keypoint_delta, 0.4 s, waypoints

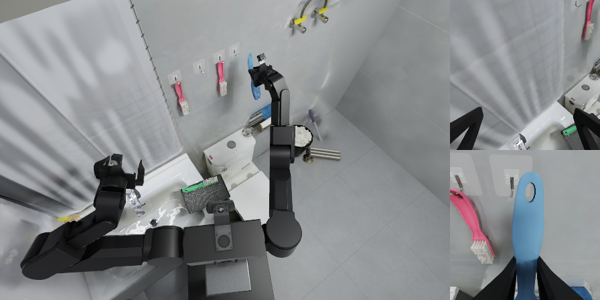R 113 788 870, -51 32 80, 84 -3 55, 22. L -351 702 352, -9 36 93, 96 28 -2, 99. Camera 1383, -2 87 49, 100 2 0

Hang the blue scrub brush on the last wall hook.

R473518520511505504492507491
